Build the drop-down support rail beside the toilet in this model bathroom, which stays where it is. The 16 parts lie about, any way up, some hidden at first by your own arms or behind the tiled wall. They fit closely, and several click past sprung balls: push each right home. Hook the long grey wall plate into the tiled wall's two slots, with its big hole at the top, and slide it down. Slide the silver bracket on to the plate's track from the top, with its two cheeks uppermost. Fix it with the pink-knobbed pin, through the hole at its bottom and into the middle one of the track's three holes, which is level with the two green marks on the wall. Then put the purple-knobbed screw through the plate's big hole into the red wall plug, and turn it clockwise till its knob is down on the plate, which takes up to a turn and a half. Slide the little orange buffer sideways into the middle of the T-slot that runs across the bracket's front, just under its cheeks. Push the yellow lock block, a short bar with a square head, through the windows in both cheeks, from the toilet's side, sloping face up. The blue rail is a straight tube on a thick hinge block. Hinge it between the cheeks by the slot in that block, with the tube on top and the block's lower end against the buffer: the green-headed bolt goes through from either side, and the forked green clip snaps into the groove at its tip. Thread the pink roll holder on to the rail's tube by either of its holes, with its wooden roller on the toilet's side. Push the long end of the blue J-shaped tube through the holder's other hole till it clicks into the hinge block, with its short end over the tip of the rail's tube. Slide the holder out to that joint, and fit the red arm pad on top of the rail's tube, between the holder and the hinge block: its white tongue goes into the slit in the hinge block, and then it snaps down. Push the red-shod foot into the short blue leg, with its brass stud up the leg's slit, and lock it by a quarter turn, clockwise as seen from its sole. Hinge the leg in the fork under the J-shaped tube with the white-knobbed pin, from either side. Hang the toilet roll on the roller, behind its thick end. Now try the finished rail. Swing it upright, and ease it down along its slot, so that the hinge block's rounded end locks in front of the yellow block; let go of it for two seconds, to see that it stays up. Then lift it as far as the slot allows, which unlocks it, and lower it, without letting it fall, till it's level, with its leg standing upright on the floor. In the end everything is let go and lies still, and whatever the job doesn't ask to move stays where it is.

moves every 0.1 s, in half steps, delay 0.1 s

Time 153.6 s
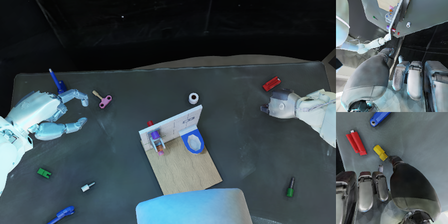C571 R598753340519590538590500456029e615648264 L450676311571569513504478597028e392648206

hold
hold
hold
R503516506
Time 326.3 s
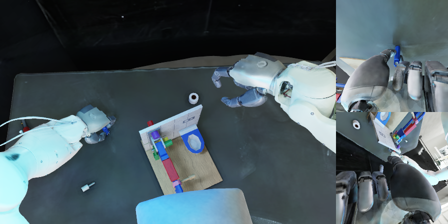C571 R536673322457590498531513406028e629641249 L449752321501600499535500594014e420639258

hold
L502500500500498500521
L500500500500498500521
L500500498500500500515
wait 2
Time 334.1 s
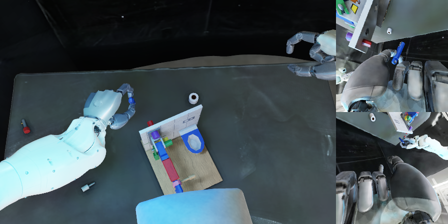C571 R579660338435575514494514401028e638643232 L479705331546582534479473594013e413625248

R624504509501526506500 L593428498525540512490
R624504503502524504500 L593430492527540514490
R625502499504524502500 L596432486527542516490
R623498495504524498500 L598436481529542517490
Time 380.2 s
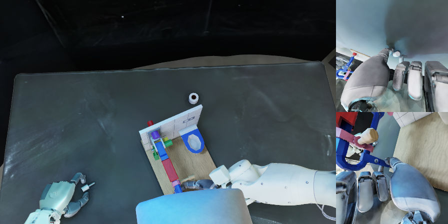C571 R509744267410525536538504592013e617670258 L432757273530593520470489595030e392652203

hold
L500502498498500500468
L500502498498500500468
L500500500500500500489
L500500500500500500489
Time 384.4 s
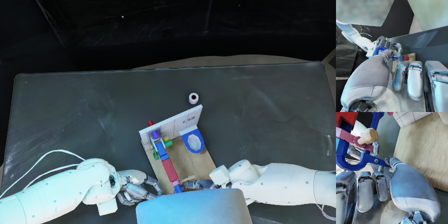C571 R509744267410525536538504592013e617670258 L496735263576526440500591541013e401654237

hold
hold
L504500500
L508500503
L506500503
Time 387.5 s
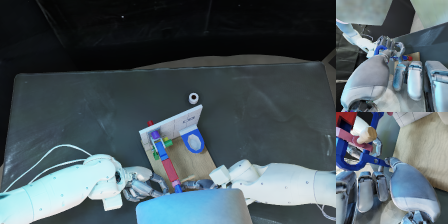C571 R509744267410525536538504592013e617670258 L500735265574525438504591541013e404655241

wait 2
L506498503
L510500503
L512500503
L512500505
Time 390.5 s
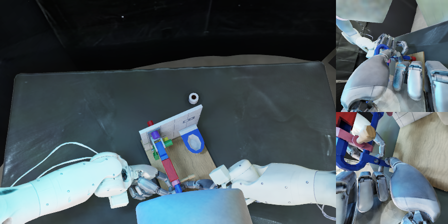C571 R509744267410525536538504592020e617670258 L504735267575525438504591541019e406656245

L498502498
hold
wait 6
R508498497 L493498505
R517496493 L485496511
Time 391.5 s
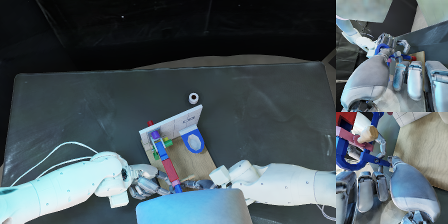C571 R509744267410525536538504592028e617670257 L504735267574525438504591541026e406655244

R531492489 L474492522
R539488485 L467488529
R535480493504498498500 L467486529500496500500
R528470500506496497500e531482473 L469486527
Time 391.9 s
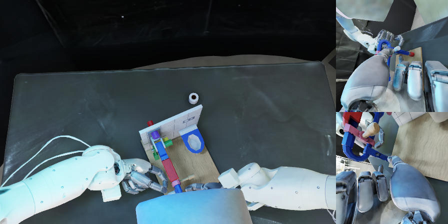C571 R516741265410525536538504592028e622666254 L498733271574525438504591541026e405654242

R528472519525486492500e526476480 L448476544503484494500
R529476533541476488500 L428464560507474487500
R524484544550472484506 L412462565517468485500
R522496548552470482506 L404464564525466490500
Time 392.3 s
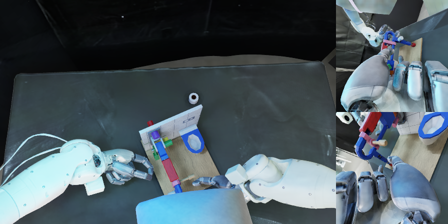C571 R522736269408524529525480595029e626661251 L486727281583522449504589545026e400652234

R522502552550470482505 L402462564534472497500
R521502554550470482500 L404458564542476502500
R523504558550470482500 L412446563549482508500
R523504560550470482500 L423436559553490513500
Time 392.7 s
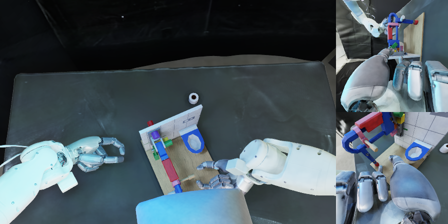C571 R527736281406528518499443582035e624654255 L465718294591532474494573568026e394650219

R522502564550470480505e477456530 L441420557557498515500
R524502566550470478505e471452532 L455414554557504517500
R524500570550470478505 L470406548557510517500
R522500570548470478500 L478402540557512519500
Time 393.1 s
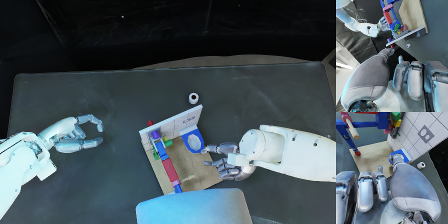C571 R532737294408538509472420553039e620646260 L454701306586551491488538592026e393649210

R522498572548468478500 L485400533557514519500
R522496574548468478500e459452529 L490400527556516521500
R520494574548468476505e453448530 L495418516548514520500
R517492576548468476505 L495436508543514518500
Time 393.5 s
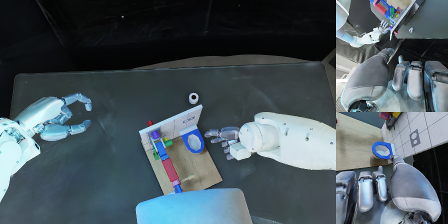C571 R537737310414551504450414512042e613639265 L451681312576564506496496600026e392648207

R514494573546468476500 L496472500527510512500
R512494571544468476500 L496502496515506507500
R508492571544466476500 L498506496508504503500
R506494569544464474500e450482522
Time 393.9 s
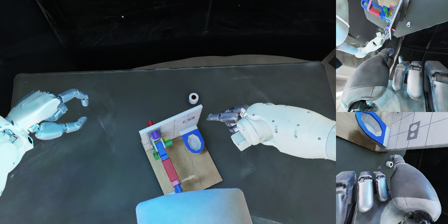C571 R540736326424564504438428470044e605634270 L450676311571569513504478597026e392648206

R500498566544464474505e448488524
R494500564542464474505
R491510555540464473500
R485514553540462473500
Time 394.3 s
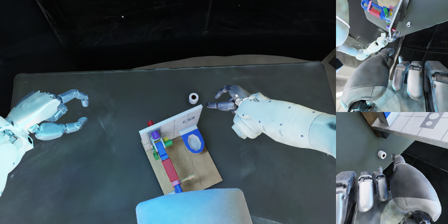C571 R540735340436576509439457433048e595633274 L450676311571569513504477597026e392648206

R478530544538460473500
R471542536537458471500
R464560519530464477500
R461574509524468480500
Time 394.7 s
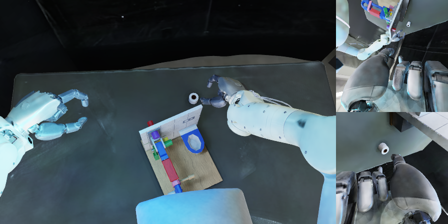C571 R536742350449585515457491410049e583640278 L450676311571569513504477597026e392648206

R472560500511480489500
R478538494502492496500
R490518497
R496506498
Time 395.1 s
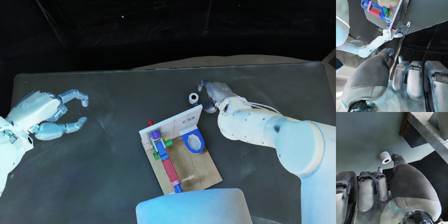C571 R531753350453587516468500405049e576650280 L450676311571569513504477597026e392648206

R500500500
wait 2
R494516503500502500500
R485532507
R486528503
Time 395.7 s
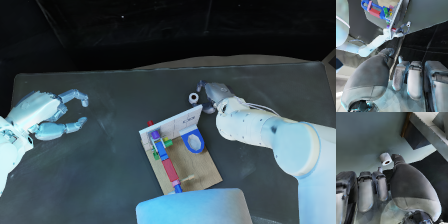C571 R530755351453587517468501405049e575652279 L450676311571569513504477597026e392648206

R492516501
R494512501
R494512501
R494508501
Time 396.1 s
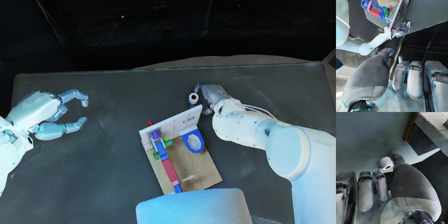C571 R528759351454587516468501405049e573656279 L450676311571569513504477597026e392648206

R496504500e510510499
Re512508499
hold
hold
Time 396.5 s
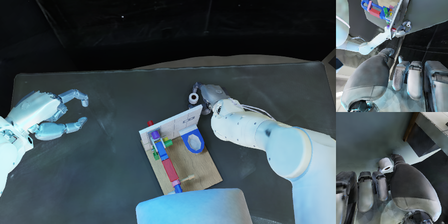C571 R527760351453587516468501405049e574658279 L450676311571569513504477597026e392648206

hold
R500502500500502500460
R500502500500502500460
R502500500500502500471
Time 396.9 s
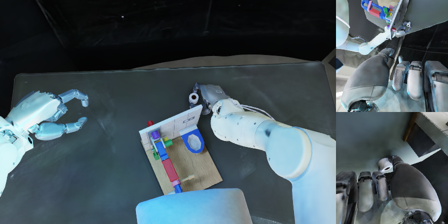C571 R527760351453587517468501405031e574658279 L450676311572569513504477597026e392648206

R502500500500500500471
R502502500500500500471
hold
hold
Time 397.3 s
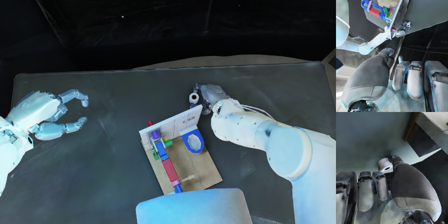C571 R527760351453587517467501405031e574658279 L450676311572569513504477597026e392648206

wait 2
R500492500
R500484500
R498472502
R500464502
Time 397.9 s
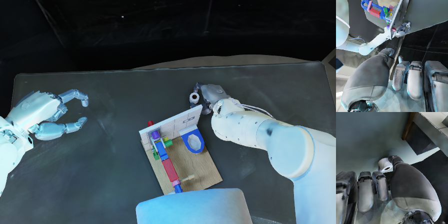C571 R527758351453587516467500406031e575656279 L450676311572569513504477597026e392648206

R500464502
R498468502
R498482502
R498494502
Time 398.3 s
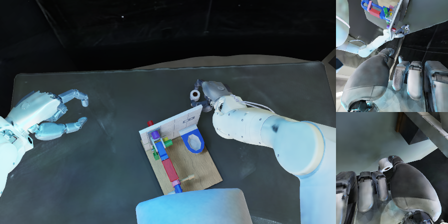C571 R527752351453587516467500406031e576650280 L450676311572569513504477597026e392648206

hold
hold
R514490499
R530482499
R560482479489502509490
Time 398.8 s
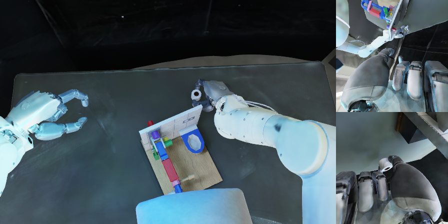C571 R529750351453587516467500406031e579648279 L450676311572569513504477597026e392648206

R582488455479504516490
R563500425469502529490
R533508400464498543490
R507502396466494549490
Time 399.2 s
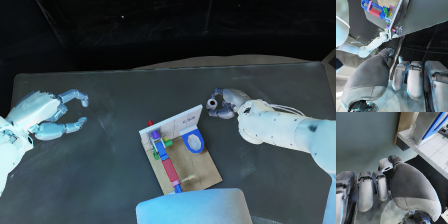C571 R541749338439579501469477408031e594645276 L450676311572569513504477597026e392648206

R492492403469494554490
R494478411475494554490
R501468420479496554490
R516464433484498549490e569536448
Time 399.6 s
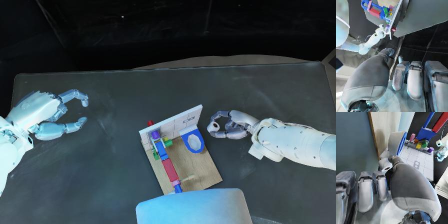C571 R541746317414547483489449414031e609650268 L450676311572569513504477597026e392648206

R531464441488500543490e569536442
R547468448489502537490
R549472450491504535490
R551476450491506531490e557534427
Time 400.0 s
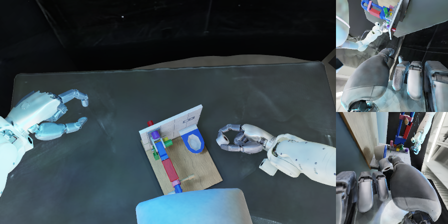C571 R547739304403516479507441420031e622656257 L450676311572569513504477597026e392648206

R553478448489506529490
R547482448487510529490
R535484445487512529490
R493482439483516533490
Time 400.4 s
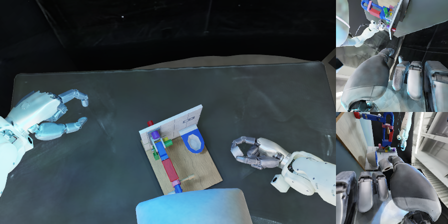C571 R556733293402492484517438424031e632664241 L450676311572569513504477597026e392648206

R456480434477518536490
R416480448479510528490
R393482462482504521490
R396482477487502515490
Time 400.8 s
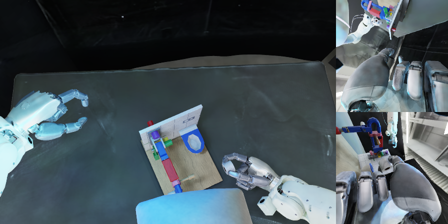C571 R544729282405469497525432431031e633672230 L450676311572569513504477597026e392648206

R405488484491498509490e478548498
R433492490496498504490e483540490
R461498493
R482498498
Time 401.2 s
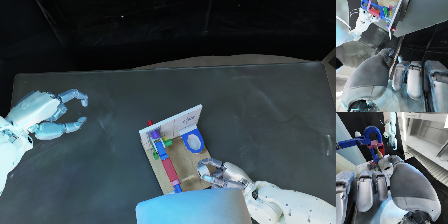C571 R527727279407464498529429435031e630680231 L450676311572569513504477597026e392648206

R494498499
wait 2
R498500500
R494500499
R492500497
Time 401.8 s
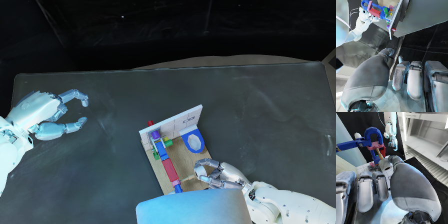C571 R525726279407464498529429435031e629681231 L450676311572569513504477597026e392648206

R492500497500500502490
R492502497e498516482
R494500497e498518478
R494502495
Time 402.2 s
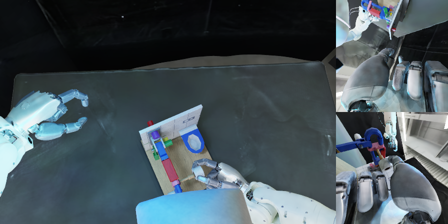C571 R524726278407463498529430435031e628683230 L450676311572569513504477597026e392648206

R492500495
R496500498
hold
hold
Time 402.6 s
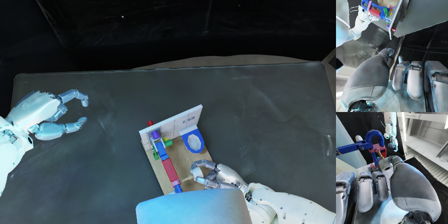C571 R523726278407463498529430435031e628684229 L450676311572569513504477597026e392648206

hold
R492500497
R485500493
R479500490
R477500490500502500490
R475500490e489522483
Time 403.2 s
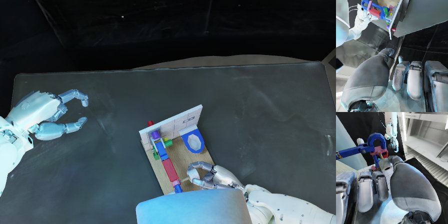C571 R519727276407463499529430435031e627686229 L450676311572569513504477597026e392648206

R475500488e490524479
R477500488
R477498490502502500490
R486502495
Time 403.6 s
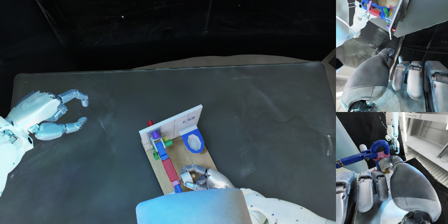C571 R514727274407463499528430435031e625689226 L450676311572569513504477597026e392648206

R496506498
R500504500e497508488
Re499506488
hold
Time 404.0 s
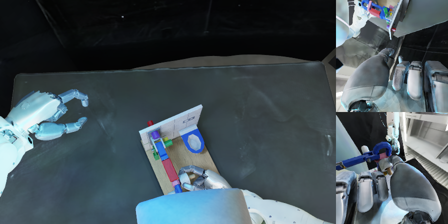C571 R513727274407463499528430434031e624691226 L450676311572569513504477597026e392648206

hold
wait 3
R500500500500500500519
R500500500500500500519
R500500500500500500517
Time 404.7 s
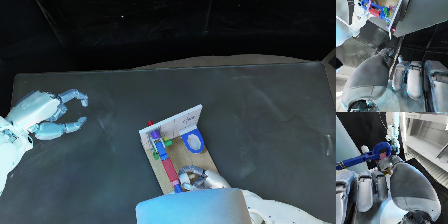C571 R513727274407463500528430434037e624691225 L450676311572569513504477597026e392648206

hold
hold
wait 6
R508504499 L498484500502502504500
R518506500 L498468498503504506500
